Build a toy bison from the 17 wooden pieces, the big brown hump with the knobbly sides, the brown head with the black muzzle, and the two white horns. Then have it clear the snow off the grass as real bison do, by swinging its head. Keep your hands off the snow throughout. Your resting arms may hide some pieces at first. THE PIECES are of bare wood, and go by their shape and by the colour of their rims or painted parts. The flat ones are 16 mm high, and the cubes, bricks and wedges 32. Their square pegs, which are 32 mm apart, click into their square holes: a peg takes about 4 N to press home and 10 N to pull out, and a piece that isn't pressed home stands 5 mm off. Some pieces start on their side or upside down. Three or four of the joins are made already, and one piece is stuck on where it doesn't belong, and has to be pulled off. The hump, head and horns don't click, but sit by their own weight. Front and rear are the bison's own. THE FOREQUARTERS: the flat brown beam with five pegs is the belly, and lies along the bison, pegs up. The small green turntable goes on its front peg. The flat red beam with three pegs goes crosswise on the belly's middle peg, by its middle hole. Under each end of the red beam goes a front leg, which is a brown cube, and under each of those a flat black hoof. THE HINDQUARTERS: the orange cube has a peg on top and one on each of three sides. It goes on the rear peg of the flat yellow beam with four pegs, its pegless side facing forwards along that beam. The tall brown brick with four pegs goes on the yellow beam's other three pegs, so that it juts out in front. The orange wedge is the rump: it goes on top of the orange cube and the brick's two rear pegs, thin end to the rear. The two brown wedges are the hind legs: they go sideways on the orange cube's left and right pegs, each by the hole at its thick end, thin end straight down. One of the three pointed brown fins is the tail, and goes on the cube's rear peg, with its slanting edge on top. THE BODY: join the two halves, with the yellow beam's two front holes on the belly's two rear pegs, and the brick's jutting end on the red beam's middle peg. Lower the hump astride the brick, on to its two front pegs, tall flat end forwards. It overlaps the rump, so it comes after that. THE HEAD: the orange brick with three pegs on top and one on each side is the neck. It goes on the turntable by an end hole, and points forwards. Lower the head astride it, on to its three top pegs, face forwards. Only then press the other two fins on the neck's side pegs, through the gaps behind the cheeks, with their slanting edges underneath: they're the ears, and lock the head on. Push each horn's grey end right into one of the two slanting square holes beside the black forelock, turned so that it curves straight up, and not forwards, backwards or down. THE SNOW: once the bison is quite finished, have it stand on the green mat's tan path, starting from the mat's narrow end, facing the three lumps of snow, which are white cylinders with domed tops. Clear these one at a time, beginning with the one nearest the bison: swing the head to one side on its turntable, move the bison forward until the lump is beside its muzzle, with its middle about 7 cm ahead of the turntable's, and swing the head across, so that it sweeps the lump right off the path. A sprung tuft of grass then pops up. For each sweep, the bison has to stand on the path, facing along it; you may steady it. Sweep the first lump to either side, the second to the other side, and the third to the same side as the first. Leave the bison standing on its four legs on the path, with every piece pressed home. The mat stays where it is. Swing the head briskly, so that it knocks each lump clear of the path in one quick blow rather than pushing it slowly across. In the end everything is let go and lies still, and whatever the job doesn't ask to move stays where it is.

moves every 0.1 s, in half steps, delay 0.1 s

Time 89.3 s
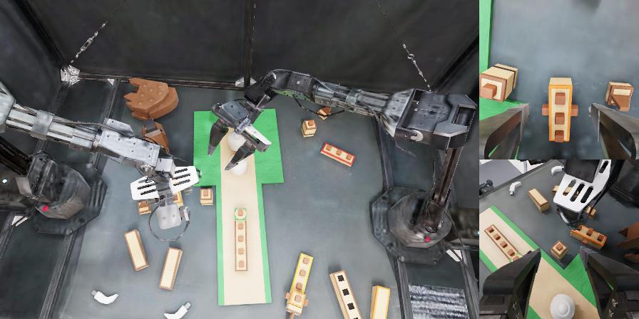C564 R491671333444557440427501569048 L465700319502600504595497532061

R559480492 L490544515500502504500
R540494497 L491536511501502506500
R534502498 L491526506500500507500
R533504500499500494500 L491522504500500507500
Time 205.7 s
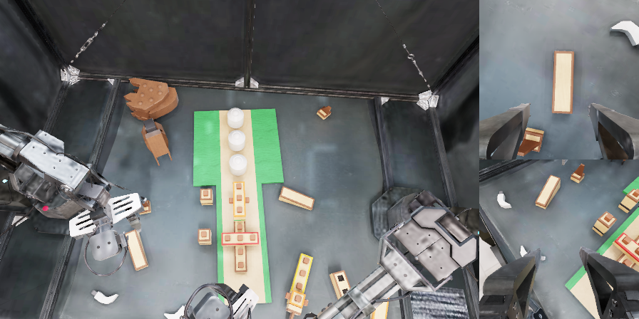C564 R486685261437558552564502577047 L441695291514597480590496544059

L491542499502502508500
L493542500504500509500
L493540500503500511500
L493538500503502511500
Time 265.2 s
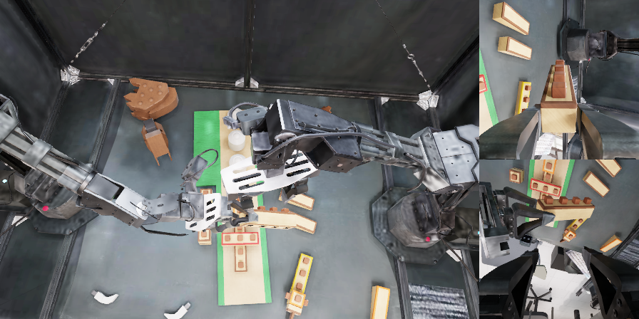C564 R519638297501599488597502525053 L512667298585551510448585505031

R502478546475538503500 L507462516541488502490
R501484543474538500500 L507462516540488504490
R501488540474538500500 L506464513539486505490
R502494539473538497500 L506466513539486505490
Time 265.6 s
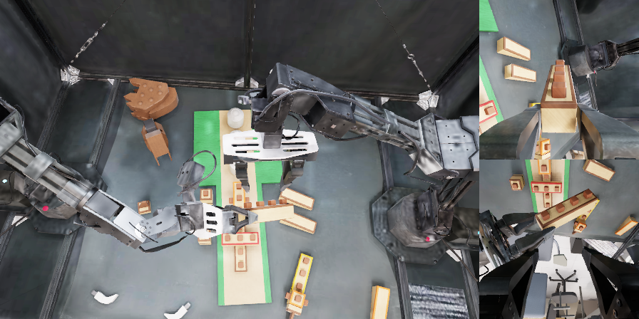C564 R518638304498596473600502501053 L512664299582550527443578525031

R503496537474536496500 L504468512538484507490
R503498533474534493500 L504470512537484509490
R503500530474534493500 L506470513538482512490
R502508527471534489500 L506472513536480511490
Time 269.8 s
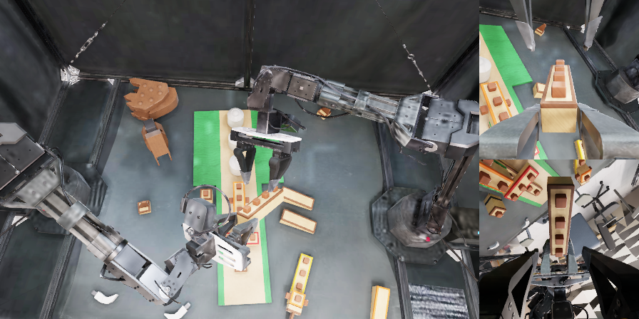C564 R517658311496566425575453454053 L510666301563543565423545546031

L507472511497496493490
L508472510497498493490
L506478509498498492490
L506484506498496492490
L503488507497496493490
L503488507499496494490
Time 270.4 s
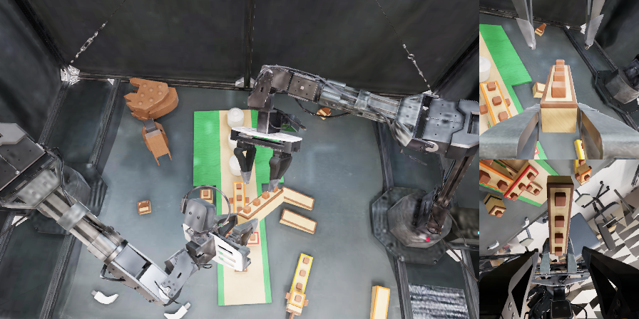C564 R517657311496566425575453454053 L510666300563543565423545545031

L504484509497496493490
L505484510497496493490
L504482512499496494490
L504482512499498494490
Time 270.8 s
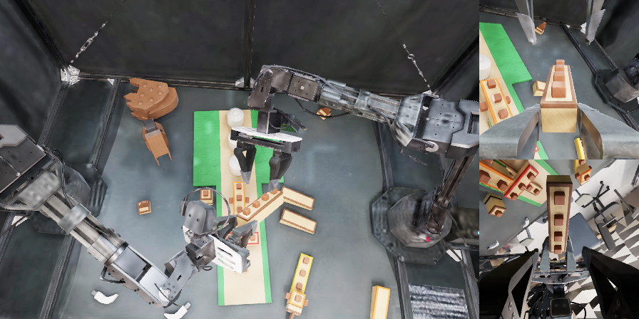C564 R517657311496566425575453454053 L510667300563543564423545545031

L504480512497496493490
L506478513497496493490
L505478510497496493490
L505478510497496493490
L506478513497496493490
L506478513497496493490
L505478510497496493490
L505478510497496493490
L505478510497496493490
L506478513497496493490
L506478513497496493490
L505478510497496493490
L506478513497496493490
L505478510497496493490
L506478513497496493490
R499512490 L506478513497496493490
R498522477500502500500 L506478513497496493490
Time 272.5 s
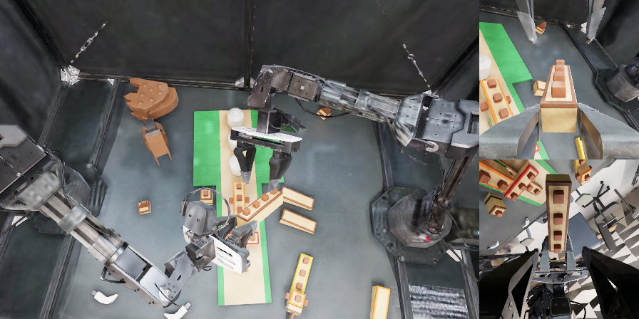C564 R517657311496566425575453454053 L510668300563543564423545546031

R499532468 L506478513497496493490
R501536465499502502500 L506478513497496493490
R500538469 L505478510497496493490
R500532474 L504480509499498494490
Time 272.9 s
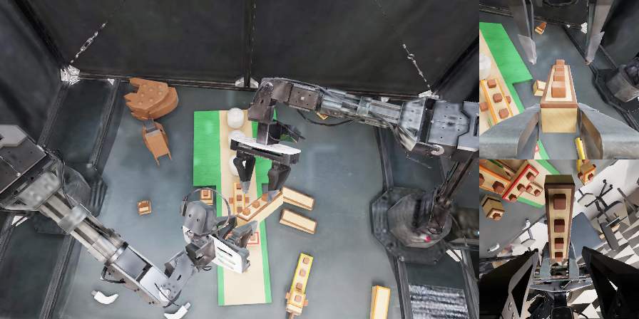C564 R517661306494567426574453452053 L510668300563543564423545546031

R500528477499502502500 L506480509499498494490
R502516485 L504482509499498494490
R502514489 L504482509499498494490
R503516488 L504482509
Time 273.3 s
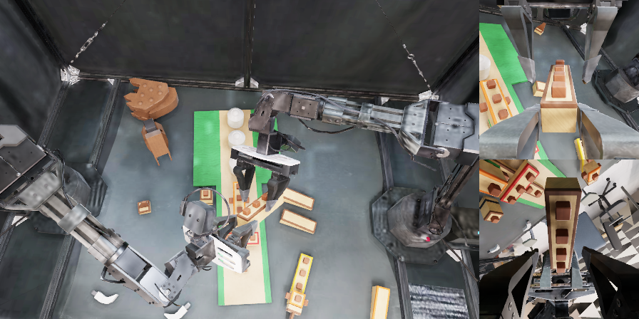C564 R516665303492567426574454451053 L510667300564542565423545546031

R502518485 L504482509
R502518485 L504482509498498496490
R501518484 L504484509498496496490
R502514489 L504484509498496496490
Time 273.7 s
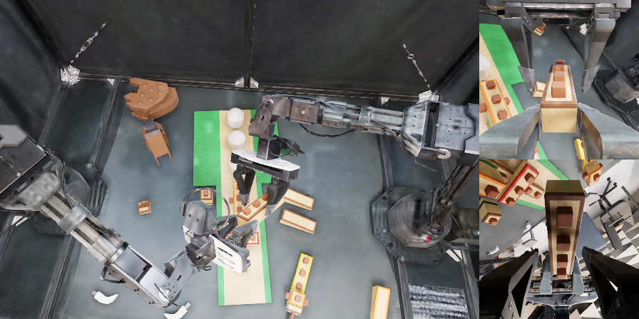C564 R516667301491567426574455450053 L510667300564542565424545546031

R503512492 L504484509
R502510497 L504486509
R502508497 L502486508
R502506497 L504486509
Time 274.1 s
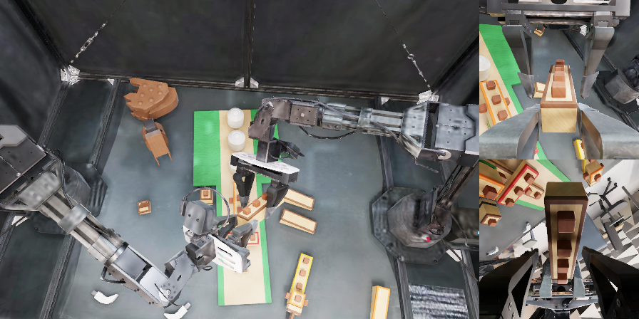C564 R516668300491567426574455451053 L510667300564542565424546545031

R502506497 L505486508
R502506497 L505486508
R502506497 L503488507
R502506497 L503488507
R503506499 L503488507
R503506499 L505488508
R503504499 L505488508
L503488507
R500504500 L503490507
L503490507
L503490507
L503490507
L503490507
L501490506
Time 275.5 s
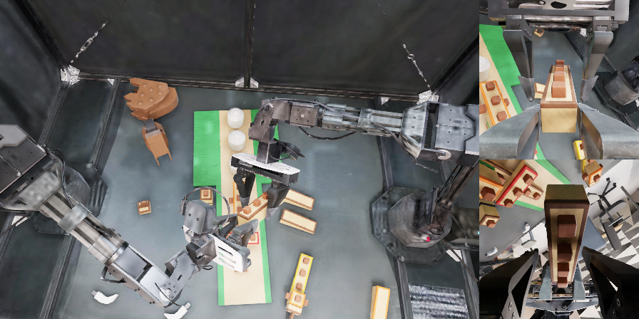C564 R517668300492566426574454451054 L510666300563542565424546545031

L501492503
L499494502
L499494502
L499494502
L499494502
L499496502
L499494502
hold
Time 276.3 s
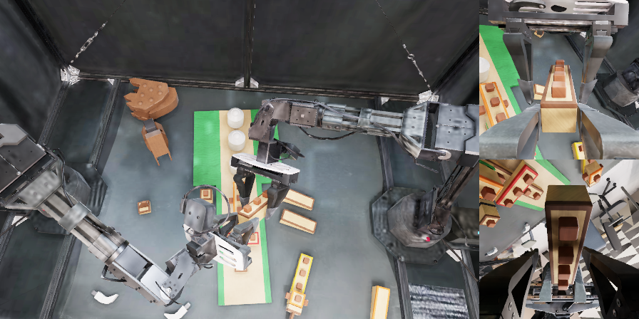C564 R517668300492566426574454451054 L511666301563542565424547544031

hold
hold
hold
R500502500499502502460
R500500500499502502460
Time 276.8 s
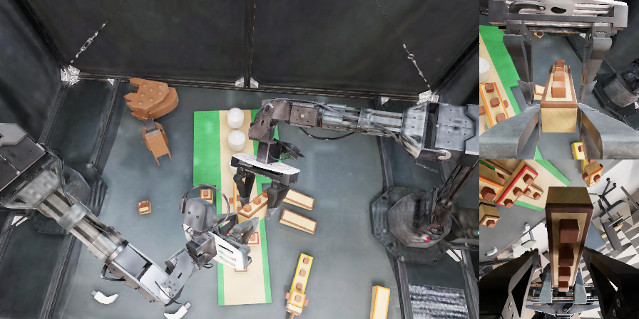C564 R517668300492566426574454451054 L511665301563542565424547544031

R502500501500500500460
R498498503500500500470 L503496499
R498498503502500501470 L503496499
R498498503502502501470
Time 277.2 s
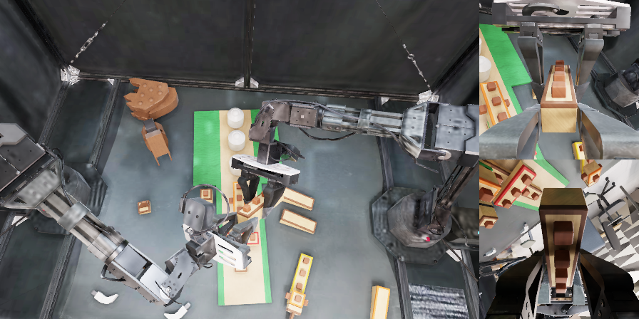C564 R517669299492566425574454452032 L510666301563542565423547543031

R498498503
R500496504 L503496499
hold
R498498503
hold
hold
hold
R499496502
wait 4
R498500503
L500500500498500499520
L500500500498502499520
L500500500498500499516
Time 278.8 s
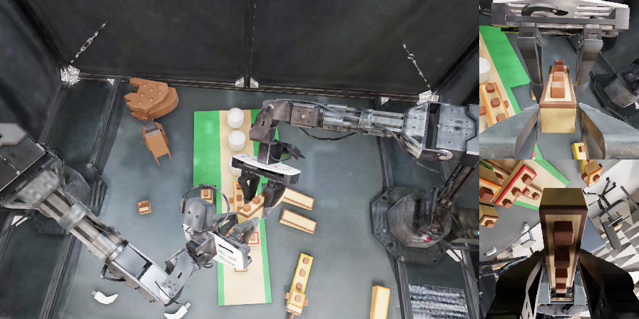C564 R517669299491566426574455451032 L511665301564541565424547545041

L494508501
R504500498 L493508500
R504500498 L493510503
L493510503
L476500485
L460488466
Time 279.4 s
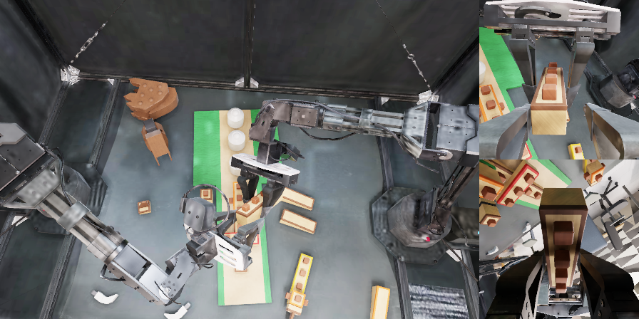C564 R516669299491566426574455450032 L511664301565540565425548545050

L447486453
L441486440497500505500
R523514486512492503490 L442490442496502507500
R541530472525484509490 L446492447497500508500
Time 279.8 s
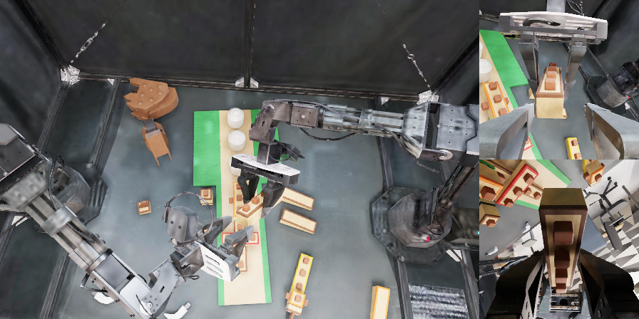C564 R517670299491567426574455451032 L505658294565538566425549545050

R555534461532482513490 L462502467497500508500
R556534455532482513490 L477510483497500508500
R559536459530482512490 L485518493497498508500
R557538462530484512490 L488516497496498507500
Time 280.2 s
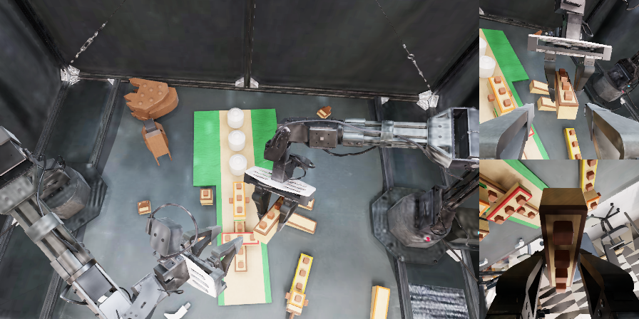C564 R526676293494578438581468451032 L501656289565539565426549545050

R558538461530484512490 L488518497497498508500
R557540462530484512490 L489520495497500508500
R556544459530482512490 L489520495497498508500
R551546464533482511490 L489520495497500508500
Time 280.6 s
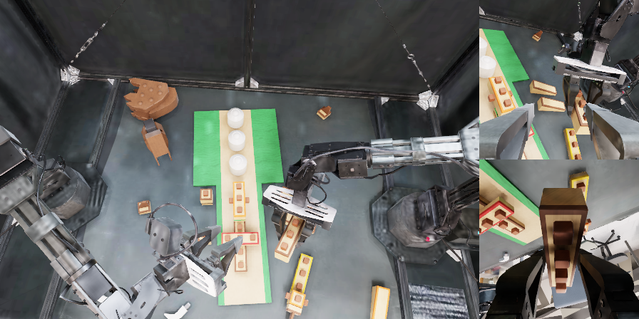C564 R536682287494587450587480455032 L500655289565539565426550545050

R531530477522488509490 L488520497497500508500
R523532482522488509490 L488522497497500508500
R518536486525488509490 L488520497497498508500
R517536480525486509490 L488522497497498508500
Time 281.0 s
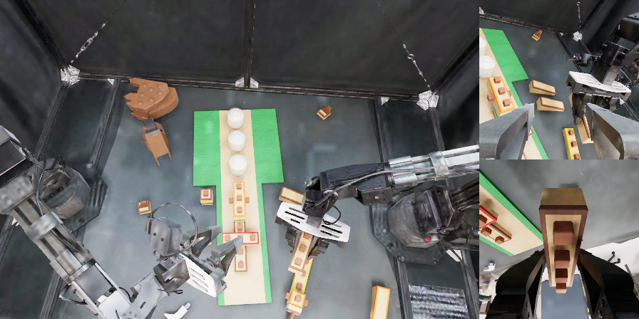C564 R544690282492594465592493461032 L501655289565539565426550545050

R512532481516490505490 L488522497497498508500
R505528489508496503490 L488522497497498508500
R503526492 L488522497497498508500
R503526492 L489522495497500508500
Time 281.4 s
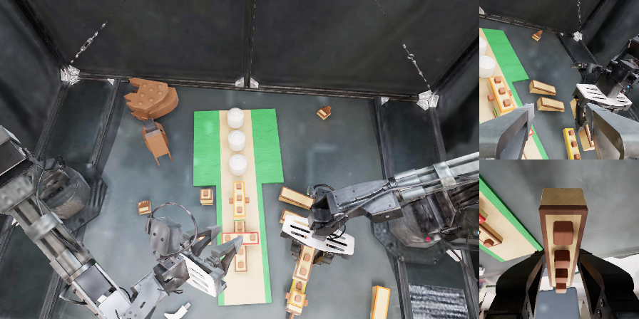C564 R546694279491596473594499465032 L501655289565539565426550545050

R504526493 L489522495497500508500
R503526492 L488522497497498508500
R503524492 L488522497497498508500
R503522492 L488522497497498508500
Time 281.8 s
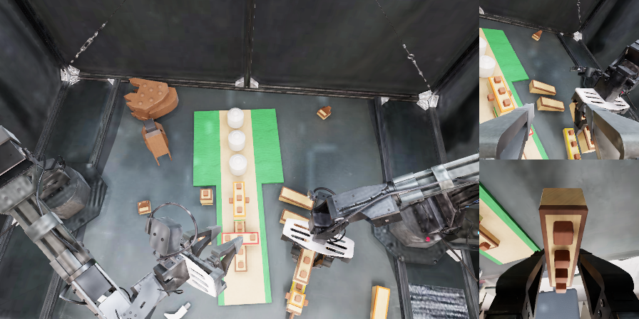C564 R546697278490596473594500465032 L501655289565539565426550545050

R500518496 L488522497497498508500
R502514497 L488522497497498508500
R501510498 L489522495497500508500
R501510498 L488522497497498508500
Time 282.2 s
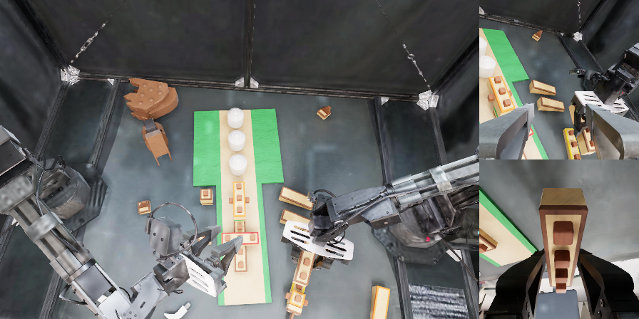C564 R546698278490596473594500465032 L500655289565539565426550544050

R501510498 L490518496499500506500
R501510498 L490518496499500506500
R501510498 L490516496
R501510498 L490516496
R501510498 L490516496
R501510498 L490516496
R501508498 L490516496
